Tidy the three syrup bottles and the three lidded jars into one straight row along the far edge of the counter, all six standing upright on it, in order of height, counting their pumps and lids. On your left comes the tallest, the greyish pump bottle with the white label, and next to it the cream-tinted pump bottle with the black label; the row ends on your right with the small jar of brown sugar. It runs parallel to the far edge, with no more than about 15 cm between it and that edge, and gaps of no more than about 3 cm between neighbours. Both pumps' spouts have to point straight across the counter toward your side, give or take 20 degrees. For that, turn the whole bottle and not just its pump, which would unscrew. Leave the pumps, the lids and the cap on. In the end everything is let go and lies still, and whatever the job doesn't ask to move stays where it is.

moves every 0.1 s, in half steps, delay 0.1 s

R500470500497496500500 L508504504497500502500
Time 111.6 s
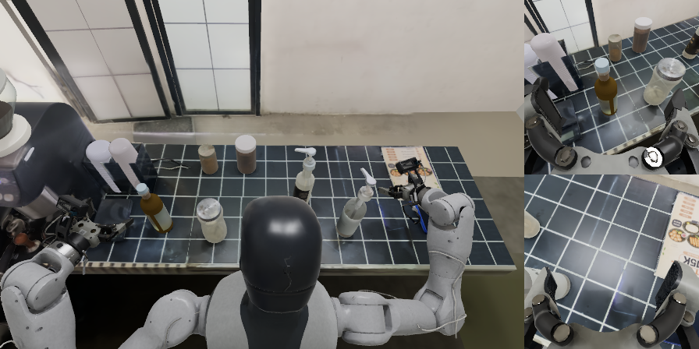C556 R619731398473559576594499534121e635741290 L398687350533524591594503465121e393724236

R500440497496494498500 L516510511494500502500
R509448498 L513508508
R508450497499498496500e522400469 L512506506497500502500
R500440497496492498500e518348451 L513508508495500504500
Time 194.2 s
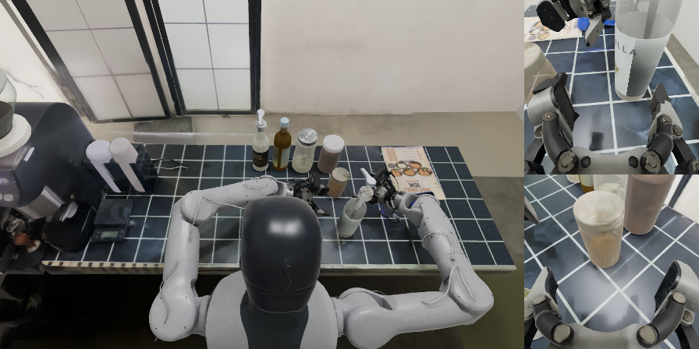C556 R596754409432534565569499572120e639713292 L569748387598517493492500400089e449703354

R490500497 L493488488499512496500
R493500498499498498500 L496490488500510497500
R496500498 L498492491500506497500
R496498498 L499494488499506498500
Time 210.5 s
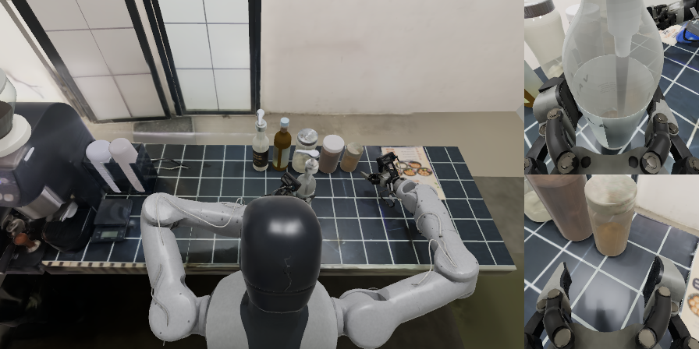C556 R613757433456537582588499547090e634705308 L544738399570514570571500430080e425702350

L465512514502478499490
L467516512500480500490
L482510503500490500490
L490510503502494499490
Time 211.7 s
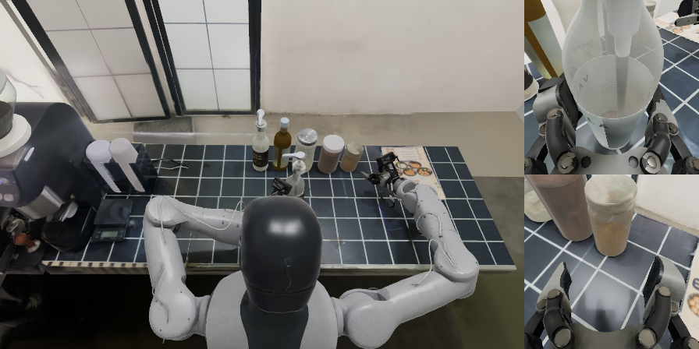C556 R613757433456537582588499547090e634705308 L535745403555513583584499445080e425708351

L498506501e507494502
L502504499e506490501
L500504497
L499504498
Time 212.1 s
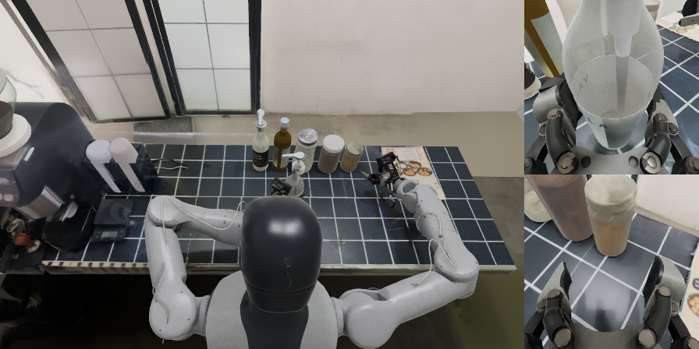C556 R613757433456537582588499547090e634705308 L534746403553513584585499447080e426708351

L499504498
L499504498
L499504498
L499504498
L499504498
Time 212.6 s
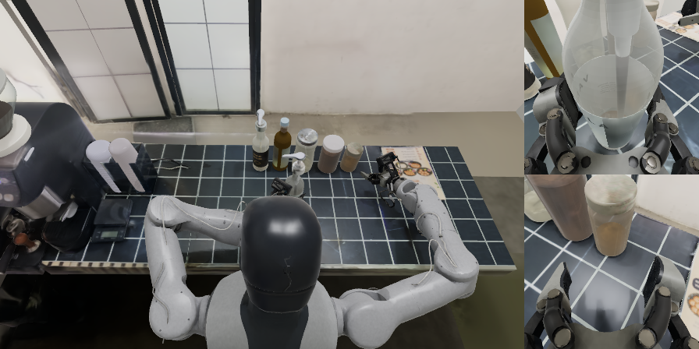C556 R613757433456537582588499547090e634705308 L534746403553513584584500446080e426708351

L499504498
L499504498
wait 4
L500502500500500500514
L500502500500500500511
L500502500500500500508
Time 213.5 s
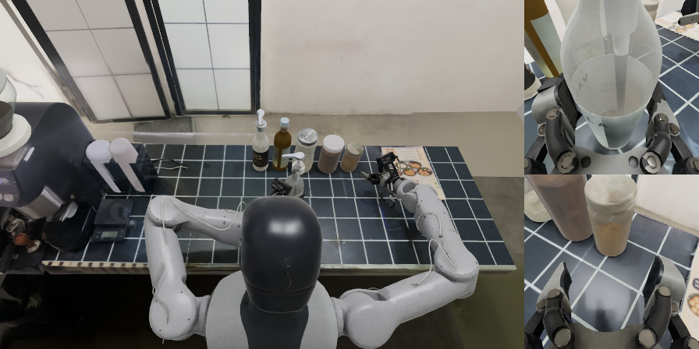C556 R613757433456537582588499547090e634705308 L534746403553513584584500446086e426708351

hold
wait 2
L486496481500504500500
L468494461500508500500
L457494460500518500500
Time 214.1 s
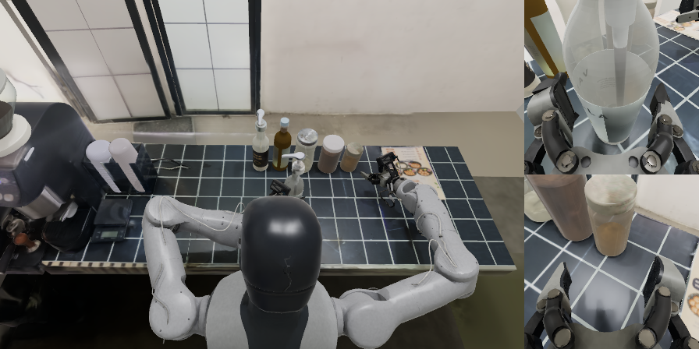C556 R613757433456537582588499547090e634705308 L532746400555513583583500445090e423707350

L454496465500528500500
L454496485501530502500
L460498497501532502500
L467498510503532500500
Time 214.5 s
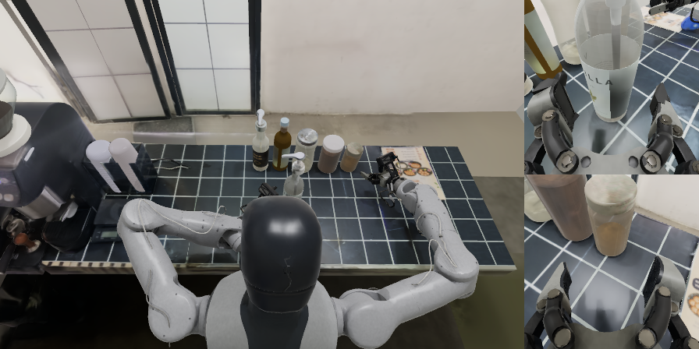C556 R613757433456537582588499547090e634705308 L525746393572513568568499427090e410700343

L469498518503530500500
L471498522503532500500
L474498525503532500500
L475500526501530502500
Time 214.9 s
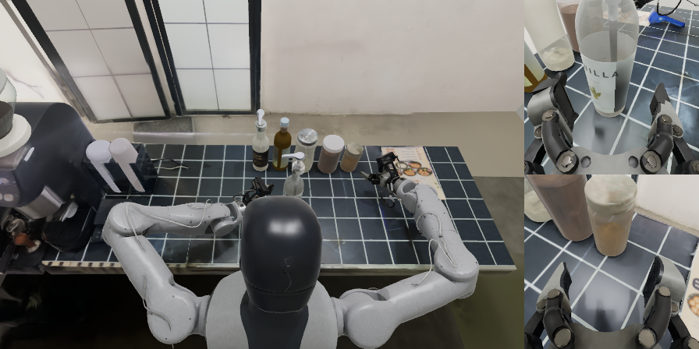C556 R613757433456537582588499547090e634705308 L521745394588512546546499411090e404696339

L476498525503532500500
L478498524503532500500
L480502523501526502500
L486502518501518502500
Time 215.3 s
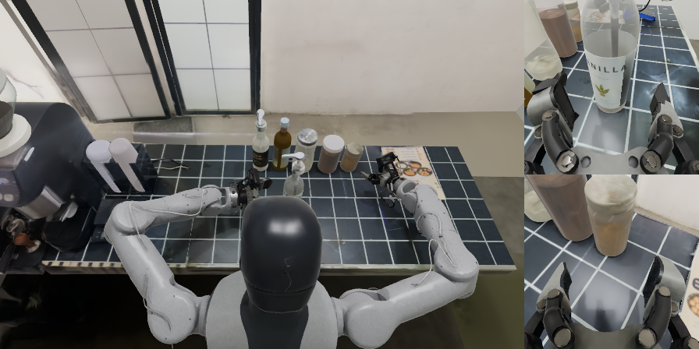C556 R613757433456537582588499547090e634705308 L517745397597511523523499403090e406697340

L491500514501514502500
L493498510501512502500
L493496510501510502500
L492496509501512502500
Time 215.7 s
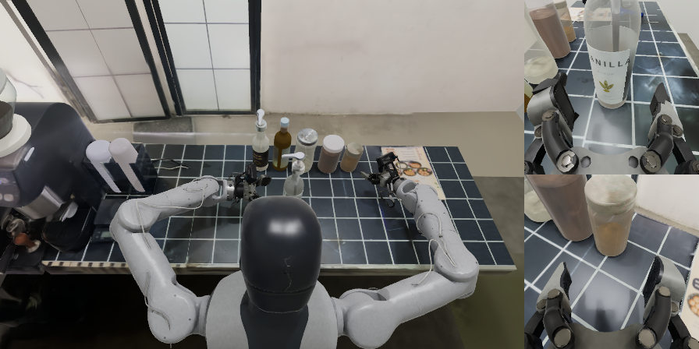C556 R613757433456537582588499547090e634705308 L515745399598513512512500401090e409698342

L492496509501512502500
L494496509500510500500
L499498506
L501500504
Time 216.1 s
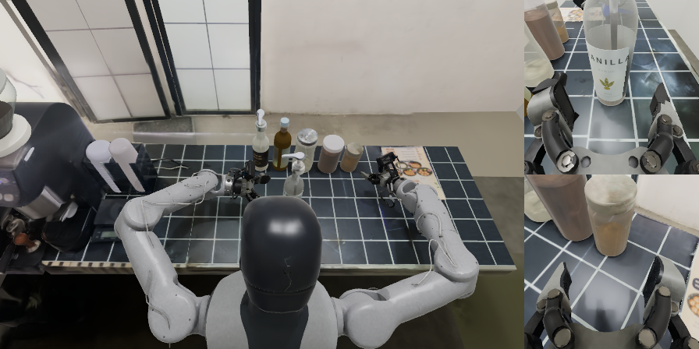C556 R613757433456537582588499547090e634705308 L513745400599513504504499400090e411699344

hold
hold
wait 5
L523500500500500500531
L546502501500500500531
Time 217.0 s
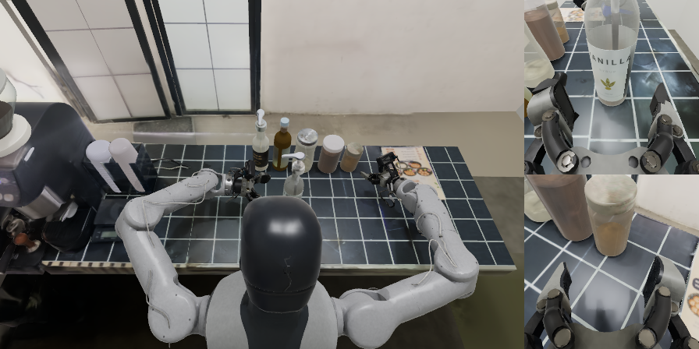C556 R613757433456537582588499547090e634705308 L514745401599513504504500400095e412699344

L557502500500500500519
L557502500
L553502500
L544502499
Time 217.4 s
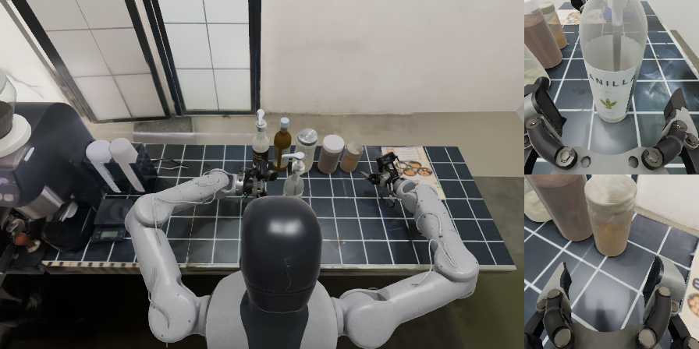C556 R613757433456537582588499547090e634705308 L525745401599513504504500400120e418699347

L536502501
L520500500
L516500501
L517502502
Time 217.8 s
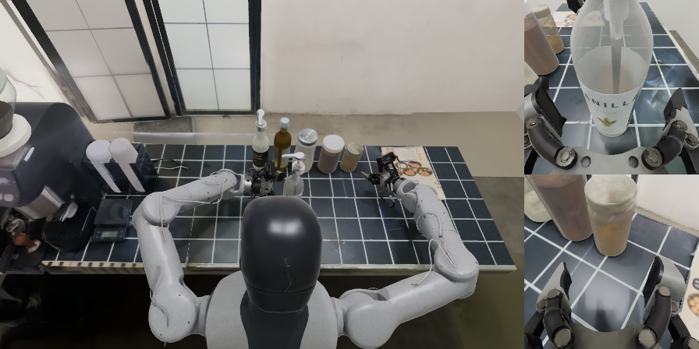C556 R613757433456537582588499547090e634705308 L531745401599513504504500400120e422700349

L518502501
L514500502
L511500502
L510500500
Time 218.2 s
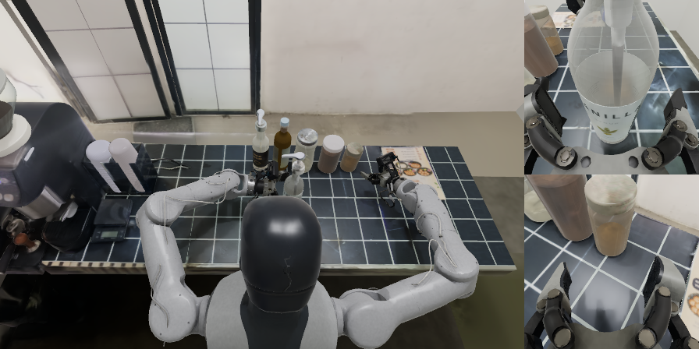C556 R613757433456537582588499547090e634705308 L534746401599513504504500400120e424700350

L510502500
L511500502
L508500501
L504500502
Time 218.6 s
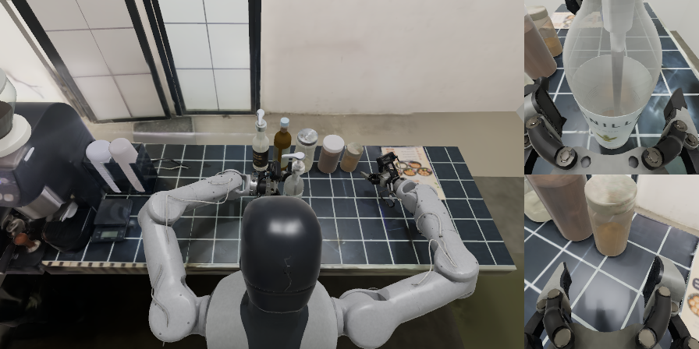C556 R613757433456537582588499547090e634705308 L536746401599513504504500400120e426700350

hold
hold
hold
L501500502500500500460
L501500502500500500460
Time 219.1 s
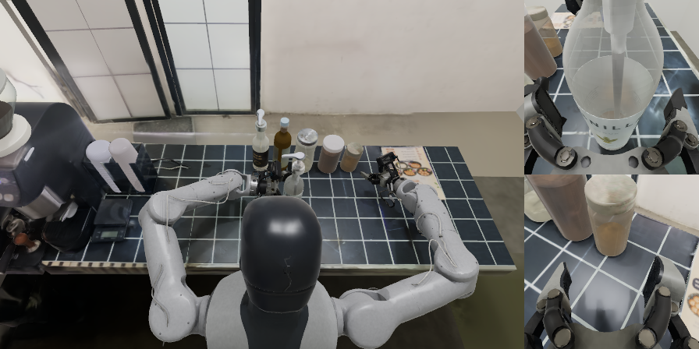C556 R613757433456537582588499547090e634705308 L537746401599513504504500400114e426701351

L500500500500500500461
L500500500500500500480
L500500500500500500489
L500500500500500500489
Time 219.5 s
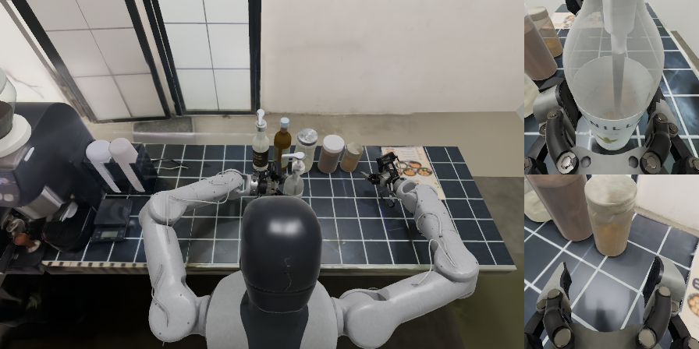C556 R613757433456537582588499547090e634705308 L537746401599513504504500400080e426700351

L500500500500500500489
L500488500
L500476500
L500460500
L500444503
L500456503
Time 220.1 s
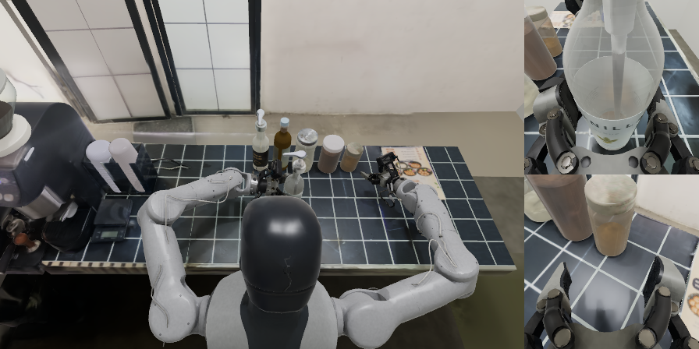C556 R613757433456537582588499547090e634705308 L537743401599515504504499400080e426698350

L501474502
L503486500
L501486502
L501486502
L501488502
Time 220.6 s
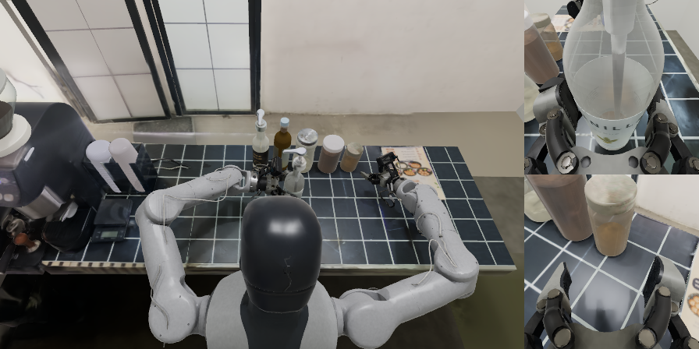C556 R613757433456537582588499547090e634705308 L536740401599514504504500400080e425697349

L501492502
L501496502
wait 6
L479498516500486500490
L457498532500474500490
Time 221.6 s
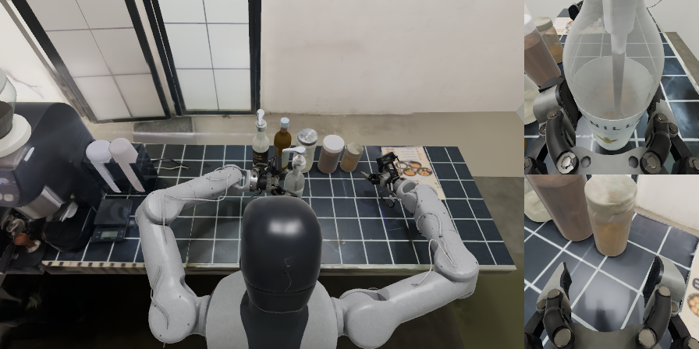C556 R613757433456537582588499547090e634705308 L537739401599513504504500400080e425696349

L440502540500468500490
L440506537498468501490
L444504535498468501490
L443502538500466503490
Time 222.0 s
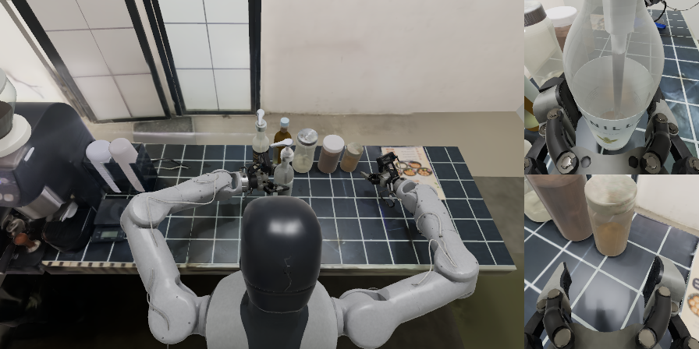C556 R613757433456537582588499547090e634705308 L525737410595512529529500404080e415694345

L442502536498466501490
L441500534498466501490e459504476
L441502532498468501490
L443496530500472500490
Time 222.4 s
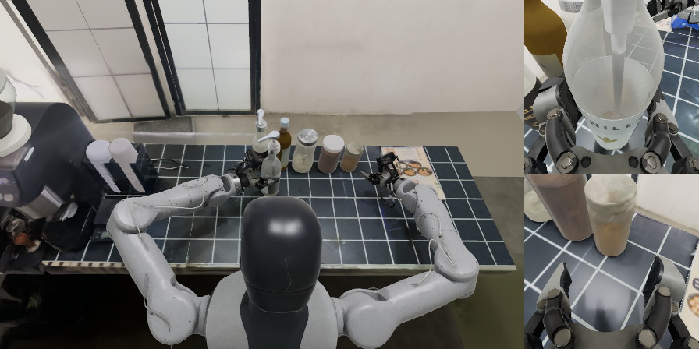C556 R613757433456537582588499547090e634705308 L513737419584513553553500415080e407693340

L443498530500474500490
L440498533500472500490
L440502533498470501490
L444502532498470501490
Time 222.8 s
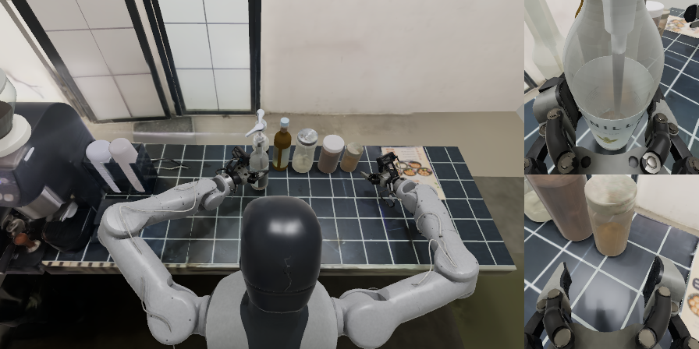C556 R613757433456537582588499547090e634705308 L500736427571513570570500429080e402693336

L445502534500470503490
L446500535500470503490
L450498540500468500490
L454498545502466499490e503516508
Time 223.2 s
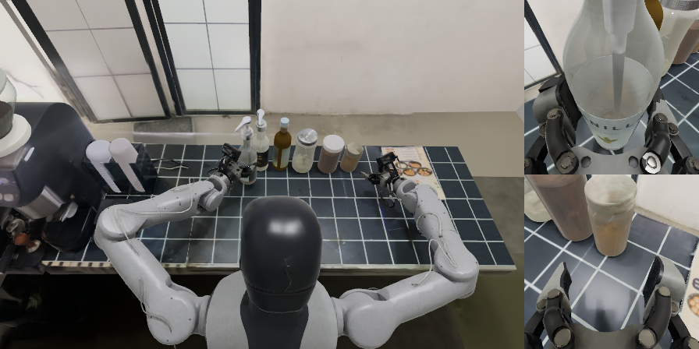C556 R613757433456537582588499547090e634705308 L488736435551514585585500448080e401694335

L462504546500466500490e513520518
L469506548500466500490
L480508550501466502490
L487510552501466502490
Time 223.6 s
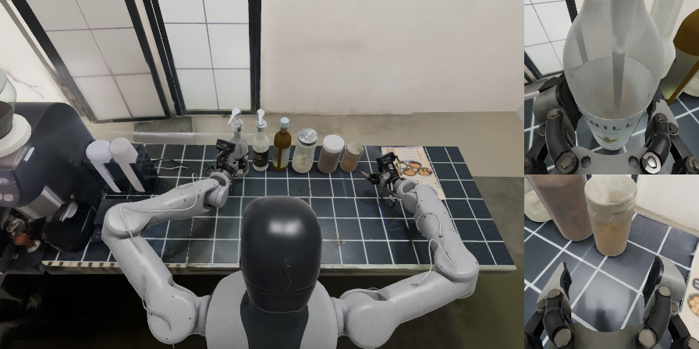C556 R613757433456537582588499547090e634705308 L478736445526513596596500474080e404697339

L496516548500470500490
L501520542500474500490
L504520535501480502490
L503512518501490502490
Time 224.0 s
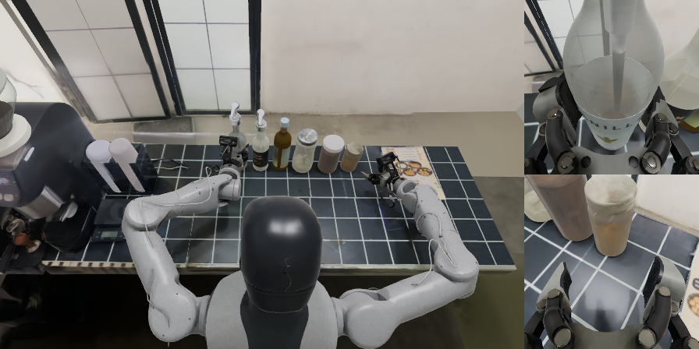C556 R613757433456537582588499547090e634705308 L476739455504514599600500496080e414701346

L502514509500496500490
L500518507501496502490
L502522506501496502490
L504518505501496502490e520498507
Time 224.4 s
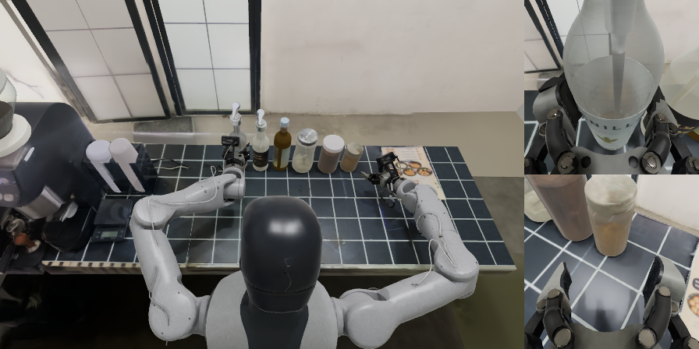C556 R613757433456537582588499547090e634705308 L477742457500513599600500500080e418704348

L502514506e520492507
L502508506
L499506506500498503490
L498510504
